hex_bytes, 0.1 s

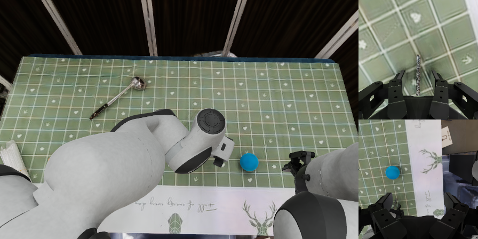R 252 553 46, -2 100 0, -12 0 -99, 85. L 78 838 198, 0 100 0, -43 0 -90, 42. Camera 858, 1 93 37, 100 -1 0

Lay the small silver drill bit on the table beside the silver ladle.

8008008008008008000008008008008008008008CC
